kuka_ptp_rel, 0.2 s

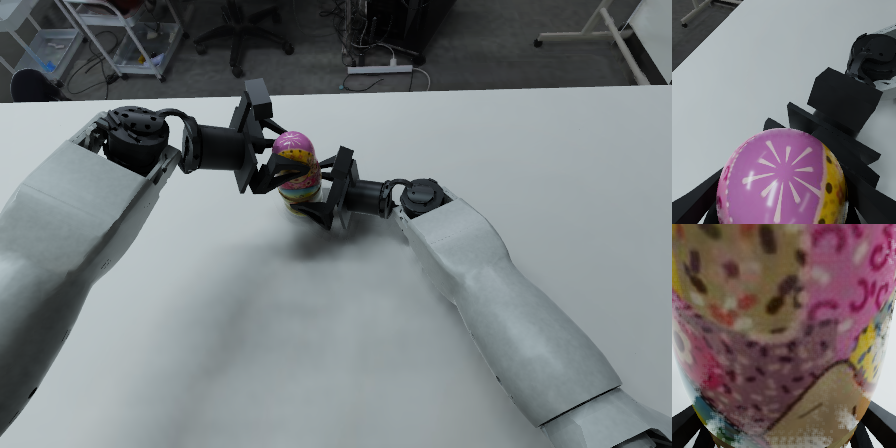R joints -13 -12 28 67 -10 11 52, 576 62 50, 27 95 -14, 96 -27 0, 73. L joints 11 27 -23 -94 4 23 54, 576 63 147, 29 -80 -52, -94 -33 -1, 62. Camera 254 -10 559, 44 3 -90, -1 -100 -3

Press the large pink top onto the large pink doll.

R: PTP_REL {A1 -0.01, A2 -0.02, A3 0.03, A4 -0.01, A5 -0.05, A6 0.00, A7 -0.02}
R: GRIP(32.3)
L: PTP_REL {A1 0.23, A2 -0.02, A3 -0.04, A4 0.04, A5 0.17, A6 0.31, A7 0.14}
L: GRIP(21.4)
